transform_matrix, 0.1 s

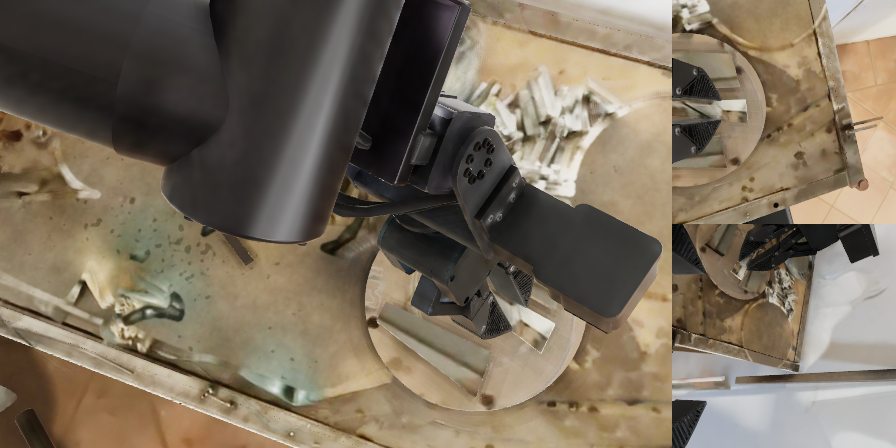R 262 -326 162, 77 23 -60, 28 -96 -1, 103. L 361 -147 56, -8 -29 -95, -96 27 0, 17. Camera 222 -151 707, 23 21 -95, 35 -93 -12
right matrix: 0.579 0.277 0.767 0.262 0.156 -0.961 0.229 -0.326 0.800 -0.013 -0.600 0.162; gripper: 0.103
left matrix: -0.261 -0.962 -0.079 0.361 -0.917 0.272 -0.291 -0.147 0.301 -0.003 -0.954 0.056; gripper: 0.017

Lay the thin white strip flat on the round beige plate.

left matrix: -0.281 -0.955 -0.096 0.357 -0.908 0.297 -0.296 -0.158 0.311 0.004 -0.950 0.049; gripper: 0.004
